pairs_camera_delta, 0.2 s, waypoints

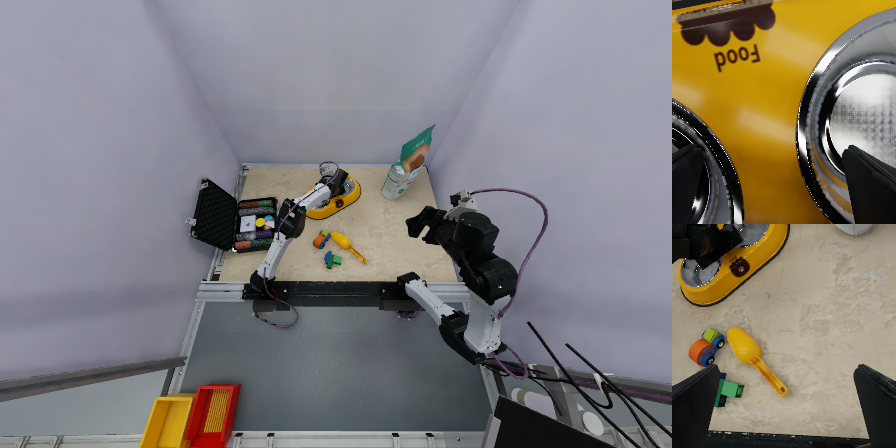R 265 -3 640, -15 -58 80, 95 14 28, 85. L -27 -174 1150, -17 -26 95, 93 -36 7, 85. Camera 959, 0 -48 -88

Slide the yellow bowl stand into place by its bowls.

R: position x=+0 y=+0 z=+0 | L: position x=+0 y=+0 z=+0 grip=-3
